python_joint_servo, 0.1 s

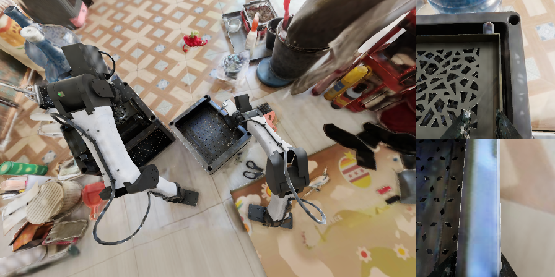R joints 26 122 93 -28 -18 -20, 454 46 88, 33 49 -80, 78 -62 -5, 30. L joints 24 101 138 -89 -22 -19, 316 441 395, 37 58 -73, 79 -61 -7, 22. Camera 89 16 777, 31 15 -94, 19 -98 -10
right.servo_j([0.445, 2.123, 1.615, -0.491, -0.311, -0.353])
right.gripper.move(0.030)
left.servo_j([0.419, 1.766, 2.415, -1.547, -0.377, -0.340])
left.gripper.move(0.022)

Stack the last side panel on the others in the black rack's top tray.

right.servo_j([0.448, 2.116, 1.538, -0.357, -0.306, -0.342])
right.gripper.move(0.000)
left.servo_j([0.422, 1.775, 2.424, -1.551, -0.375, -0.338])
